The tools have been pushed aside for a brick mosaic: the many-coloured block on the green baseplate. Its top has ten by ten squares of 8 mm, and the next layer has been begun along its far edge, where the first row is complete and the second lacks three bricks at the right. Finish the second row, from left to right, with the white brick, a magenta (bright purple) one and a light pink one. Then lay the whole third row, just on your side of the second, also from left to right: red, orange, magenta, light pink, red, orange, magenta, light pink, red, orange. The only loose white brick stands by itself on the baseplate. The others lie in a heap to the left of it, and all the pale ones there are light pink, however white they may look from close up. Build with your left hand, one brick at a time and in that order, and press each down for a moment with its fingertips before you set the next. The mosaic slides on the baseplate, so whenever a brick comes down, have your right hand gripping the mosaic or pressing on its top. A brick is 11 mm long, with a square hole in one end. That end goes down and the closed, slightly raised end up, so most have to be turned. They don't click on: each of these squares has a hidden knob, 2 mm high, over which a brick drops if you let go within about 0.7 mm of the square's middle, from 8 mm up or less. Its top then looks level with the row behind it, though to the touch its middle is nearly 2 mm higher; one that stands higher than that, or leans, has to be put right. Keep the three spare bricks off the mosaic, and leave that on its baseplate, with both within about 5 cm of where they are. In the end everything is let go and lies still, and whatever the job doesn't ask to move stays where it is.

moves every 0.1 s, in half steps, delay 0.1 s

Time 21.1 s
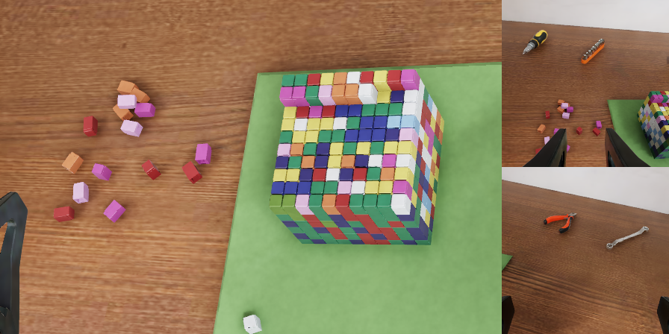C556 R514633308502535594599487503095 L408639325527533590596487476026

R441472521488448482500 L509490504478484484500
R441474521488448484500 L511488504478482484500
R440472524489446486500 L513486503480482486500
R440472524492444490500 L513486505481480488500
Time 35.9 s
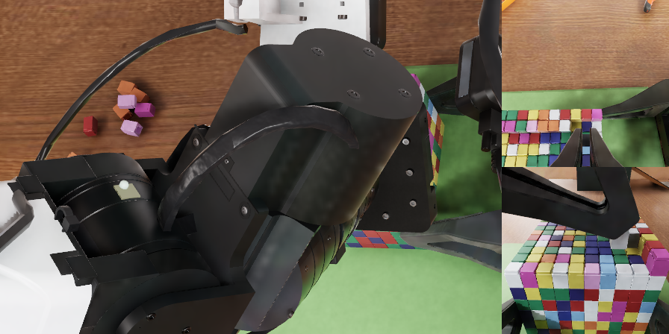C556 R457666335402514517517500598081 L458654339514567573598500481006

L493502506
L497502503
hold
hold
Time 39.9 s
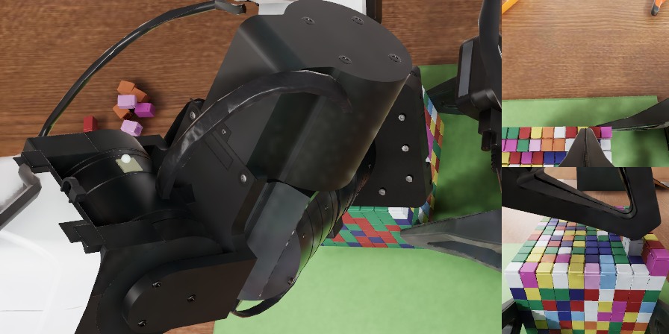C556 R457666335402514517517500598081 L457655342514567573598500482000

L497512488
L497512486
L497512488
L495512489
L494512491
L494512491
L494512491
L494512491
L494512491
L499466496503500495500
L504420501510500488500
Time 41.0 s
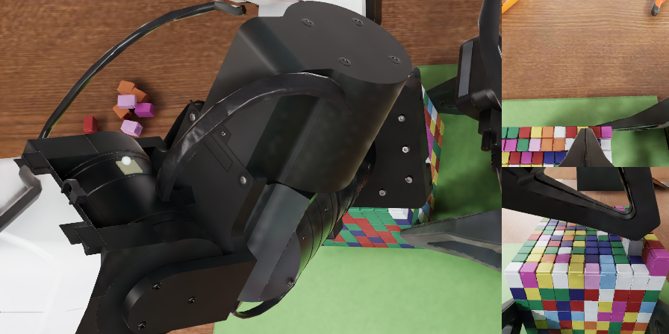C556 R457666335402514517517500598081 L457655342514567573598499482000

L502406500510500488500
L507400503511500485500
L485426507510500490500
L468444513508500492500
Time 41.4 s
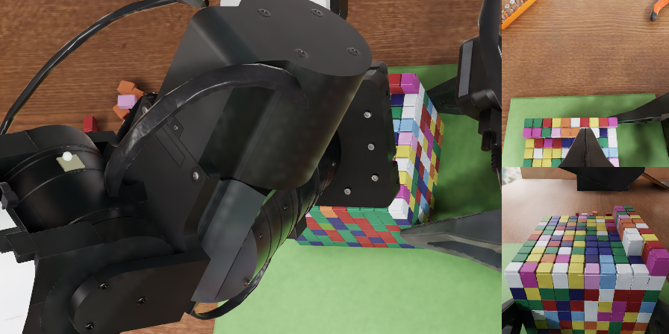C556 R457666335402514517517500598081 L455649340514567572598499481000

L443462511505502497500
L421482512504502501500
L416490509503506503500
L443486509504506501500
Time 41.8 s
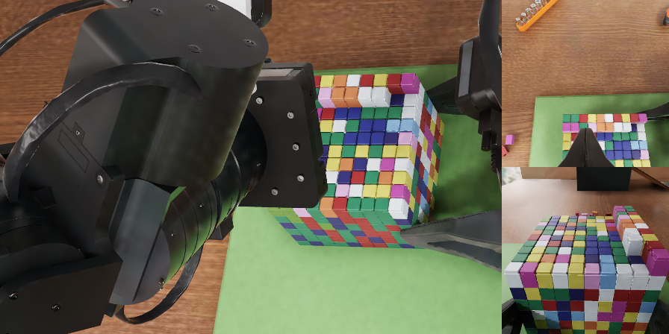C556 R457666335402514517517500598081 L445647340515568572598499481000

L444486508504508501500
L439490510504508499500
L422494509504508501500
L444488508504510501500
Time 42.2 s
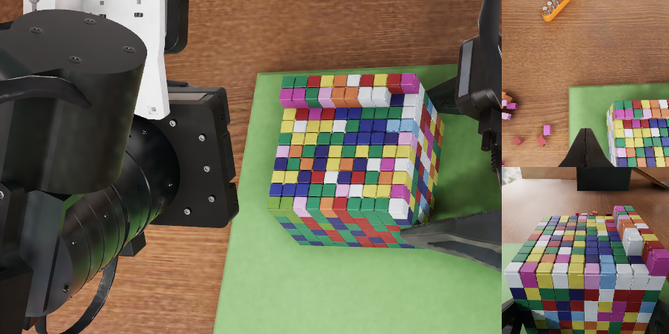C556 R457666335402514517517500598081 L430649340514569571598500481000

L448492507506512501500
L443498509506512499500
L428504506506510501500
L452498507506512501500
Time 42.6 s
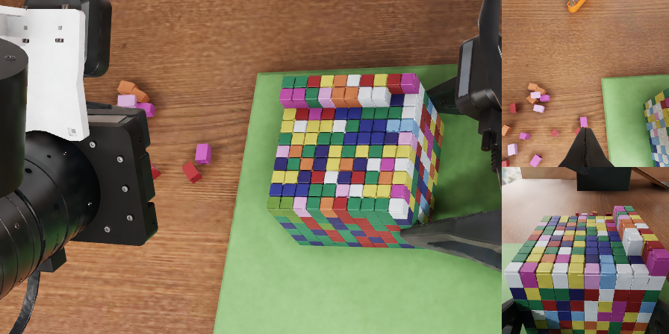C556 R457666335402514517517500598081 L420652340515570570598500479000

L461506507508514500500
L459516509508514498500
L452526505506512501500
L462524504504512501500
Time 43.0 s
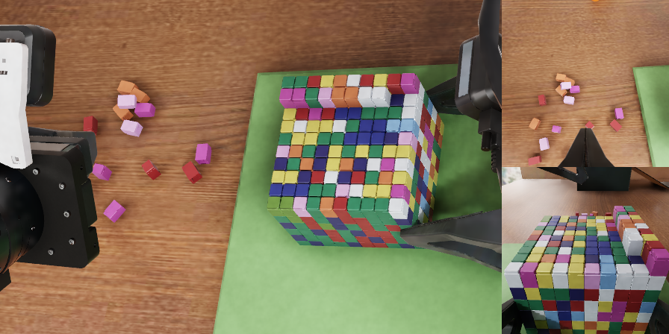C556 R457666335402514517517500598081 L409657341516569571597500478000

L475522506504512501500
L481520508504510501500
L486516509504508501500
L488512509502508502500
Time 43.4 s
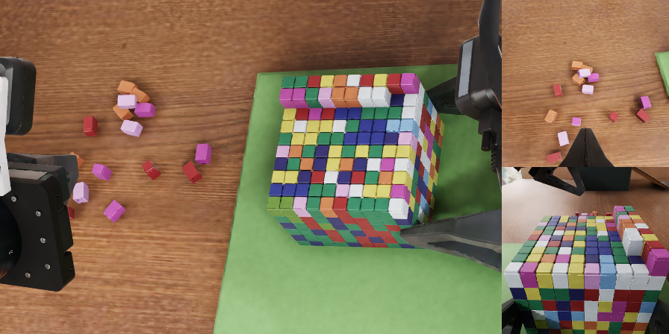C556 R457666335402514517517500598081 L405662341518569570597500475000

L488506509504506501500
L490500510506504501500
L496500511504504499500
L501502514
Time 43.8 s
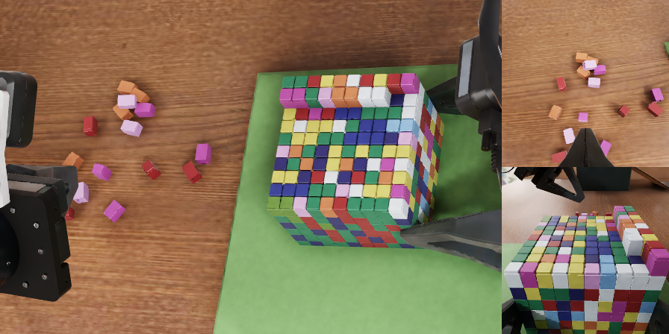C556 R457666335402514517517500598081 L404665341520569569596500472000

L502502516
L502498516506502501500
L499494515506502501500
L498490511
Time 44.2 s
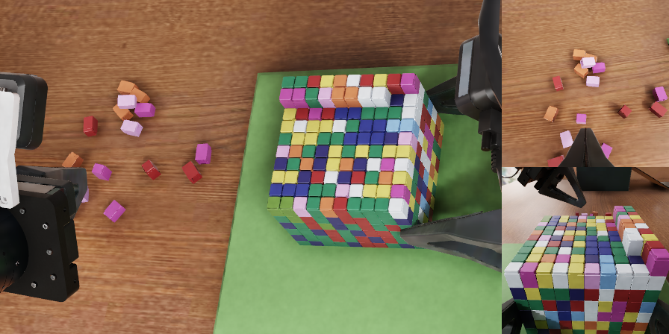C556 R457666335402514517517500598081 L404667342521569569596500471000

L498488511
L498488511
L498488511
L498488511
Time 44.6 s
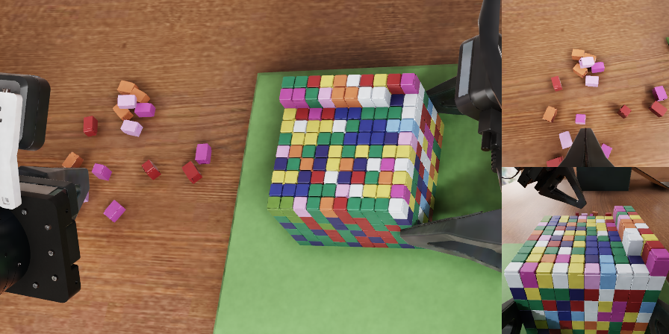C556 R457666335402514517517500598081 L404667342521569569596500471000

L498490509
L499490506
L499490506
L499492506
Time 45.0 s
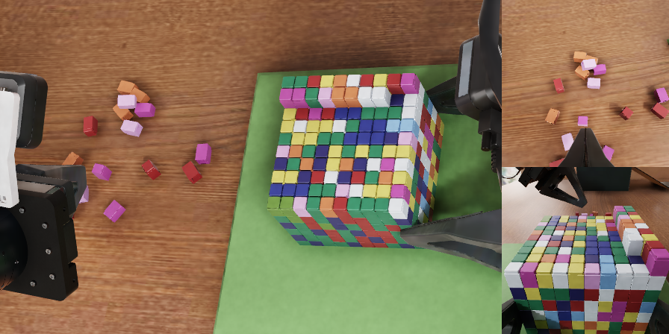C556 R457666335402514517517500598081 L404667342521568570596501471000

L499492506
L501492506
L501492506
L501492506
L501494506
L501496504
L501496504
L501496504
L501498504
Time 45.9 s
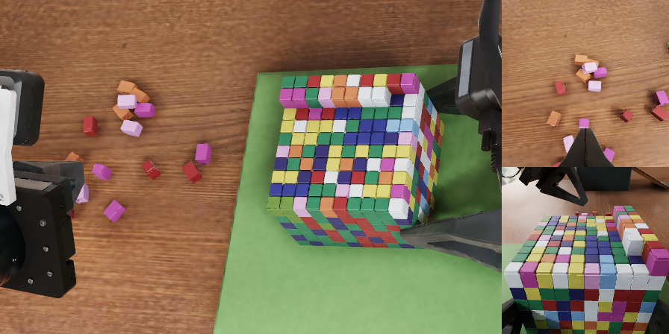C556 R457666335402514517517500598081 L404666343521568570596501471000

hold
hold
hold
L501502504500500500518
L502504508500502500518
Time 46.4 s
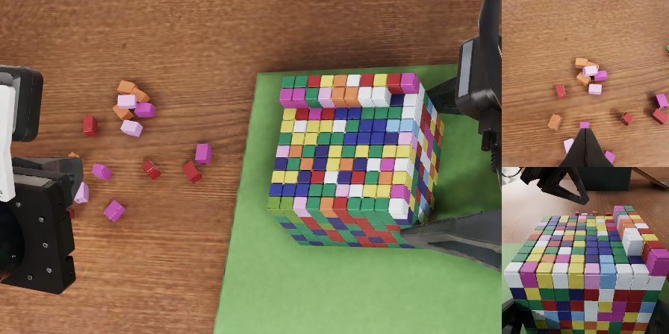C556 R457666335402514517517500598081 L404665343521567571596501471003

L502508508498504500512
L501514506
L501514504
L501512506498504500500
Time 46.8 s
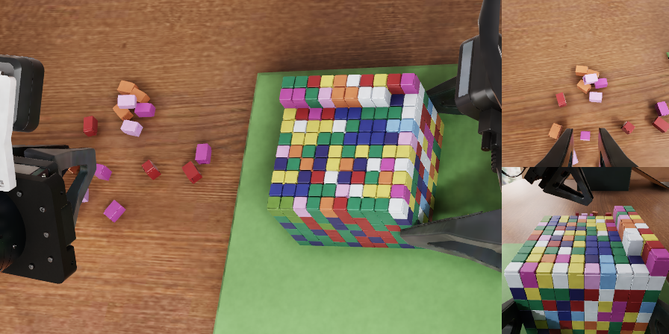C556 R457666335402514517517500598081 L404665345522567571595501470017

L501512504
L500514502
L500518500
L500520498
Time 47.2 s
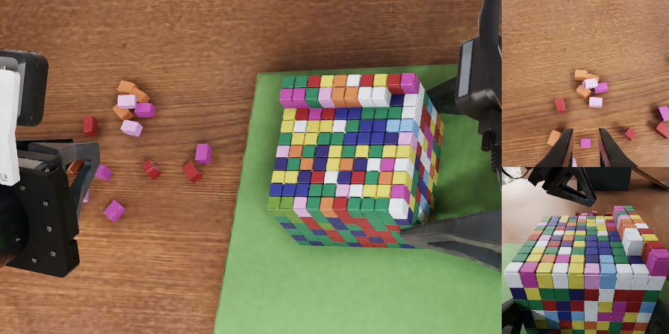C556 R457666335402514517517500598081 L405666346523566571595501469017

L499522496
L499522494
L498524492494502499500
L498524492494502499500
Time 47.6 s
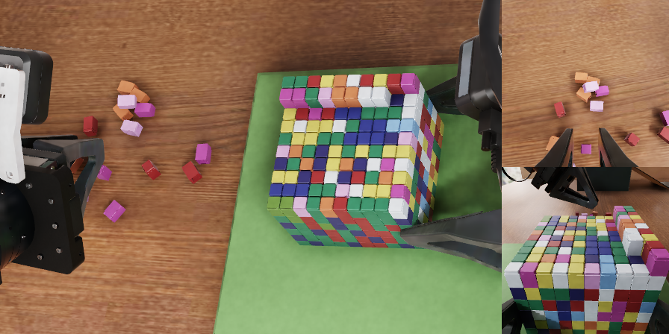C556 R457666335402514517517500598081 L405667347523565572595501469017

L498524490494502501500
L498522490494502501500
L498522490494502501500
L498522490
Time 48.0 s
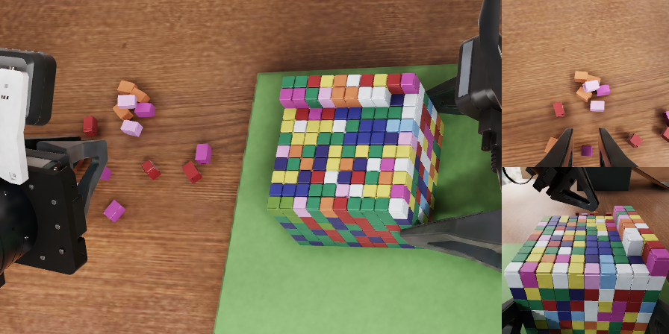C556 R457666335402514517517500598081 L405668347524566572595500468017

L497522488
L497520488494500501500
L497518486494500501500
L497518486494500501500
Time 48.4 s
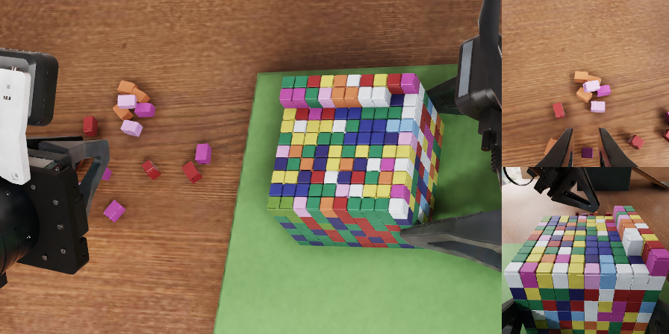C556 R457666335402514517517500598081 L405668348524565572595500468017

L497518486494500501500
L497516486494500501500
L497514488
L497512488
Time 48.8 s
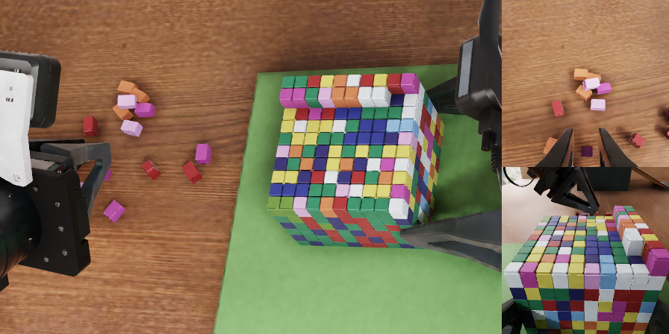C556 R457666335402514517517500598081 L405669347524566571595500468017

L498510490
L499506494
hold
hold
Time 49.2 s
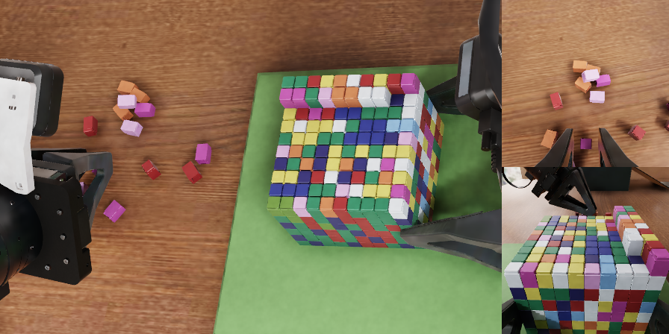C556 R457666335402514517517500598081 L405670346524567570595500468017

hold
hold
hold
L500502498
L500502498500502500500
L500502498
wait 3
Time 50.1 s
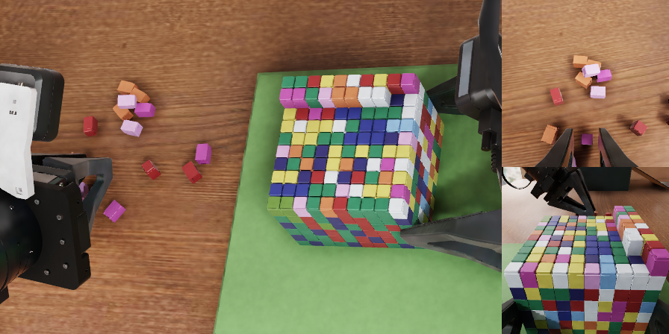C556 R457666335402514517517500598081 L404671346524568570595500467017

hold
hold
L500500500500500500488
L500500500500500500489
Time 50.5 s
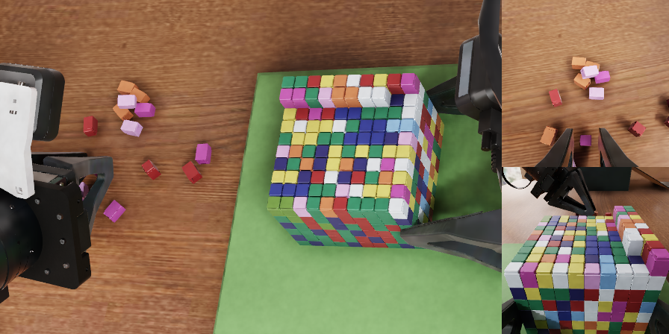C556 R457666335402514517517500598081 L405671346524567570594500467010

hold
hold
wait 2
L501466506508500498508
L503430512516498498500
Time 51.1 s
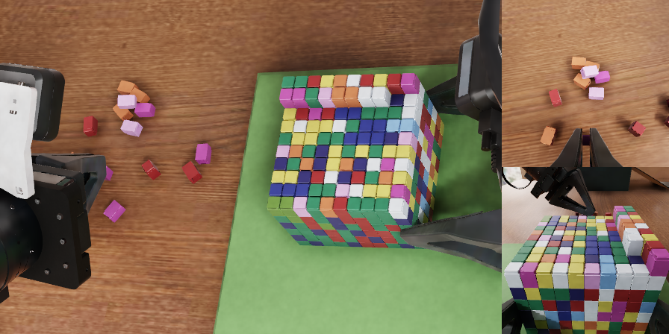C556 R457666335402514517517500598081 L405671346524568570594500467006

L508412510516498498500
L514410509514498497500
L536412504507494496500
L561400507505492497500
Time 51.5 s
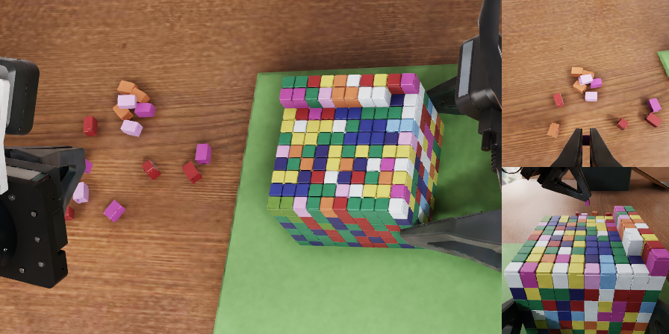C556 R457666335402514517517500598081 L406662342525567570594500465006

L574404510507486494500
L572414512509478494500
L554434511507476494500
L553448509507474496500
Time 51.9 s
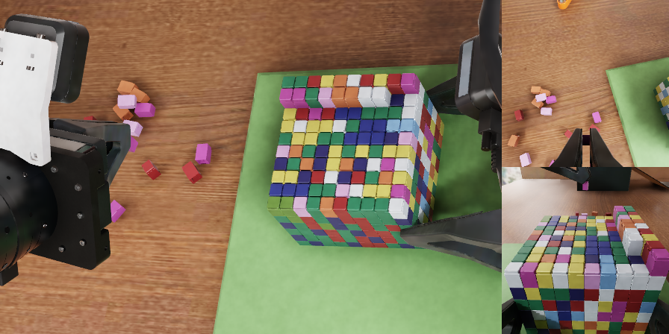C556 R457666335402514517517500598081 L419654340526569568593500464006

L561452509507474496500
L565458508507476496500
L565466508507474494500
L569468505507474494500
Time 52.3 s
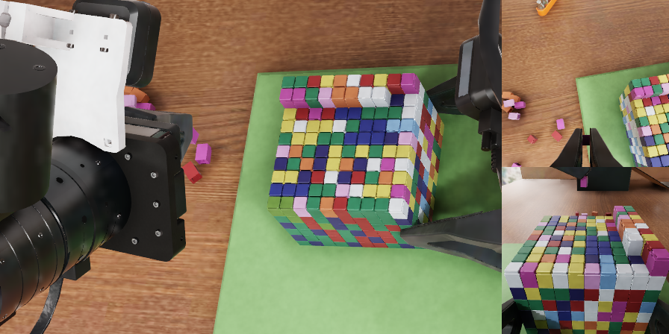C556 R457666335402514517517500598081 L430651338522569569595501468006

L569468505509476494500
L573468506511476493500
L571470507511476493500
L567472506509478494500
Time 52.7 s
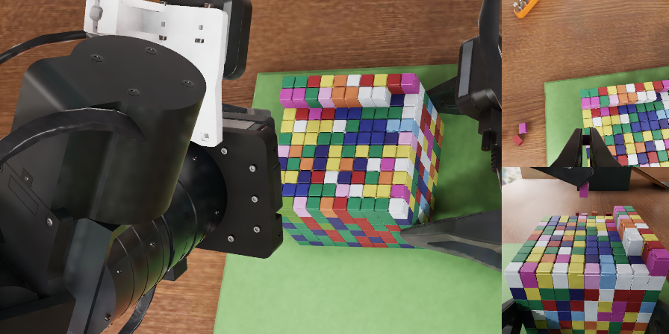C556 R457666335402514517517500598081 L444651336518570570596502473006

L547470508510480492500
L539472510510482492500
L537476510508486492500
L537480510509488494500
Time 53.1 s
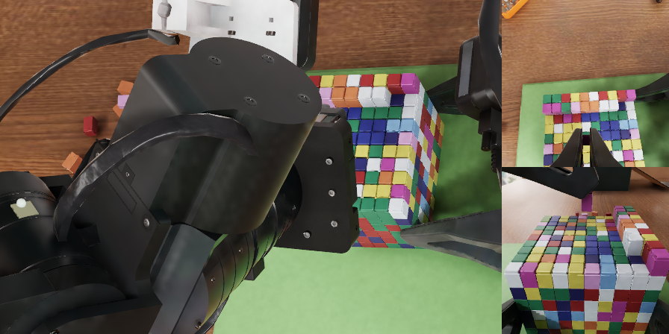C556 R457666335402514517517500598081 L450651336515569571597502477006

L535482509509490494500
L530480508509490494500
L526478508509492494500
L527476510509492494500
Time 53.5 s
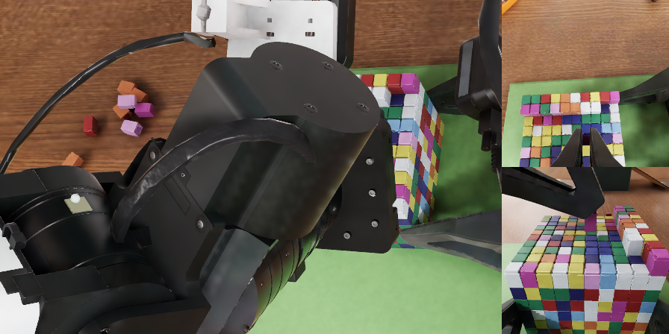C556 R457666335402514517517500598081 L454653336514569571598502479006

L527478510509492494500
L531480510509494494500
L525478509509494494500
L521476510509494494500
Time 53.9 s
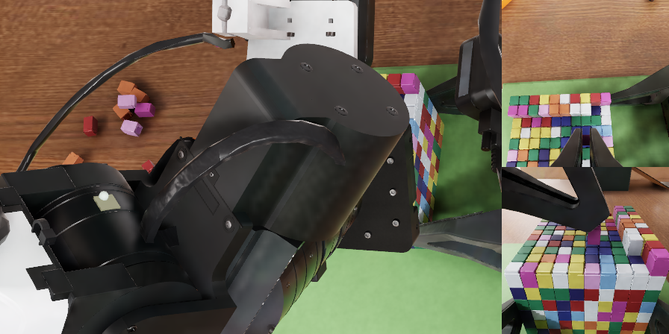C556 R457666335402514517517500598081 L456654336513569571598502480006

L519472510509494494500
L519472510509494494500
L516472509509494494500
L516472509509494494500
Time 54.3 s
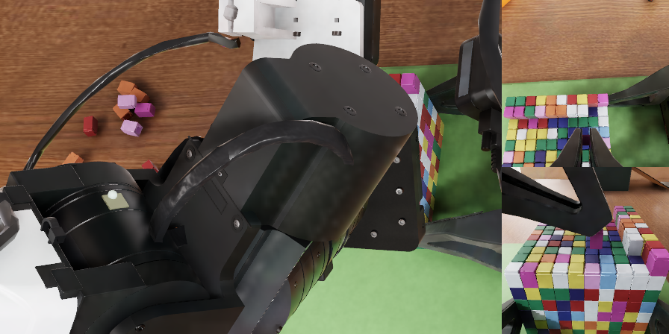C556 R457666335402514517517500598081 L456654336513568572598502480006

L512478508507496494500
L505486505
L500494502
L502496500
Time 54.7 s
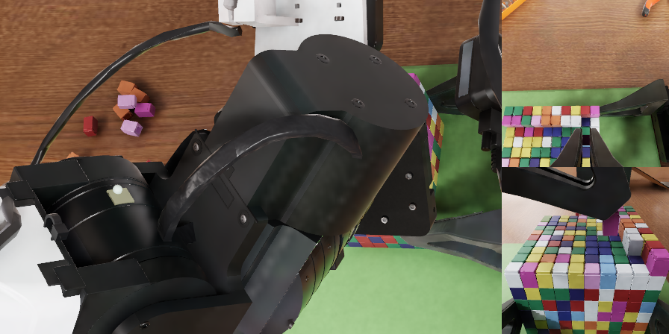C556 R457666335402514517517500598081 L458651337513566574598500482006

hold
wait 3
L501504504498500500500
L500508508496498501500
L498512511
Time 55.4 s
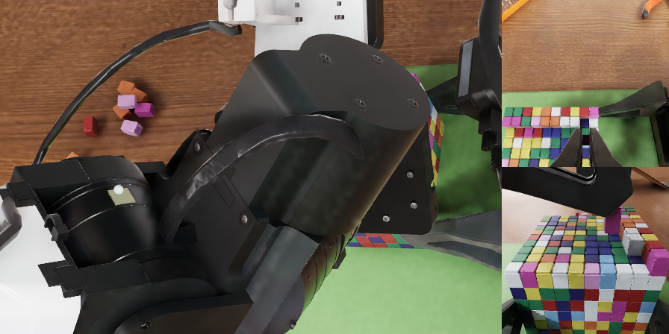C556 R457666335402514517517500598081 L459651337513565575598500482006

L496518509494498501500
L495522507492500502500
L496518509492500502500
L496516509492500502500
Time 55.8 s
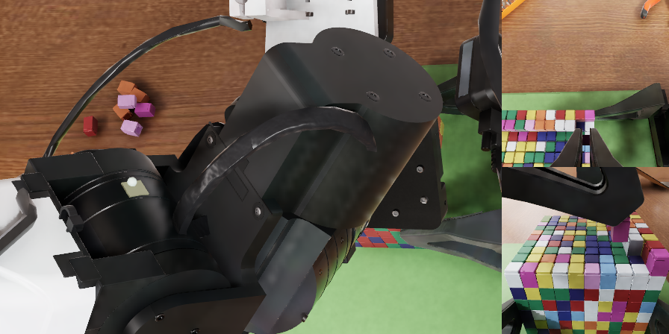C556 R457666335402514517517500598081 L459652338513566574598500483006

L495514507494500501500
L493516506494500501500
L493514504494500501500
L493514504494500501500
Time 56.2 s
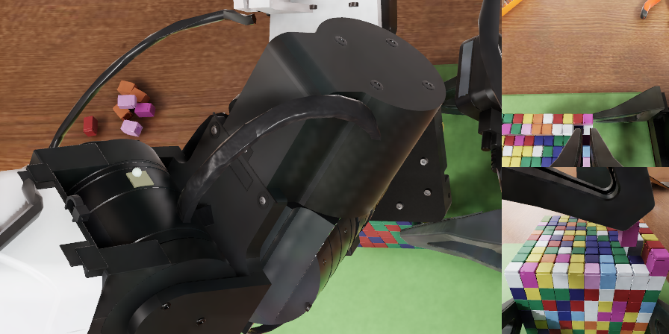C556 R457666335402514517517500598081 L460652339513566574598500483006

L493514504494500501500
L493512504
L495510503
L496508501
L498504500
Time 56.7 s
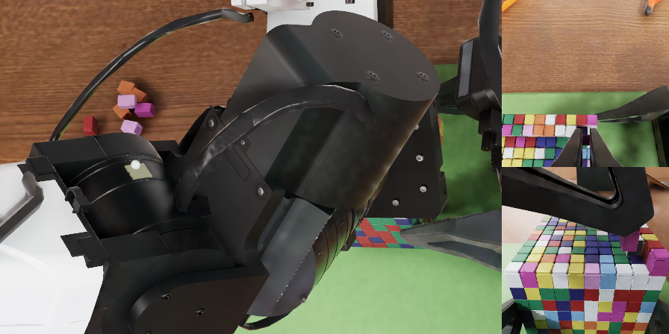C556 R457666335402514517517500598081 L459653339513568572599499483006

hold
hold
hold
hold
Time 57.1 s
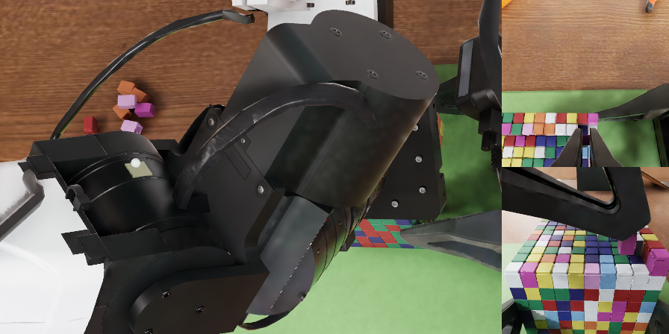C556 R457666335402514517517500598081 L459654339513568572599499483006

L498502502
L497504507
L497504507
L500502508
L504500507
L504500507
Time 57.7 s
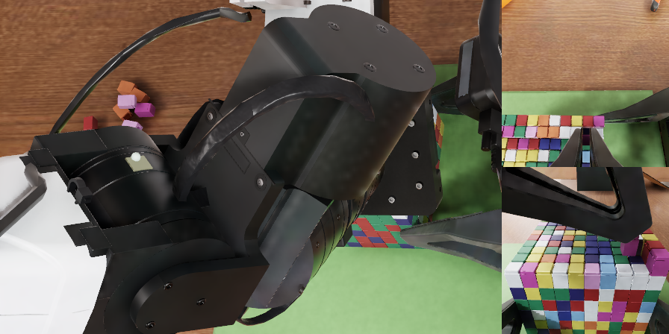C556 R457666335402514517517500598081 L458655340512569571599500484006

L504498507
L504498507
L503496505
L501498506
